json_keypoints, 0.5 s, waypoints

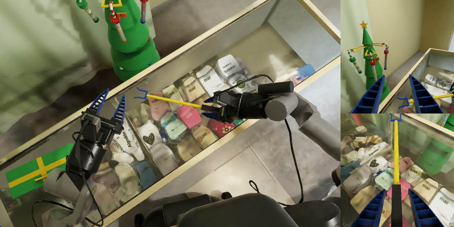R 400 -169 13, 34 66 -67, 89 -46 0, 44. L 452 131 228, 82 -58 -3, -58 -82 1, 47. Camera 186 31 910, 25 -6 -97, -25 -97 0
{"right": {"points": [358.8, -248.7, 93.0, 371.3, -154.6, 12.9, 428.3, -183.8, 13.1]}, "left": {"points": [353.7, 200.5, 232.2, 432.2, 103.8, 228.5, 470.9, 158.6, 228.1]}}

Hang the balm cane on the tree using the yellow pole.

{"right": {"points": [355.7, -253.9, 139.4, 367.7, -159.9, 59.0, 425.2, -189.5, 59.0]}, "left": {"points": [353.7, 200.4, 232.3, 431.8, 103.2, 228.5, 471.2, 158.8, 228.2]}}
